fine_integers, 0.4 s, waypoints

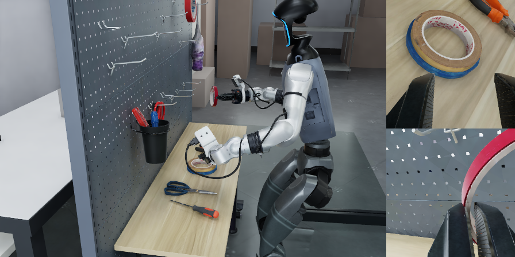R 308 -196 220, 91 42 -1, 41 -88 -23, 4. L 273 175 132, 39 -83 -40, -76 -53 38, 32. Camera 45 1294 664, 23 -90 -36, -97 -24 0
30772,-19614,22045,-19432,-1998,-18277,413,27264,17457,13170,19944,-7373,9917,3204

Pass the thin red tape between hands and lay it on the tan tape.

24951,-8288,19607,-15013,-5357,-16747,0,27508,11577,15260,19035,-4094,6819,3064
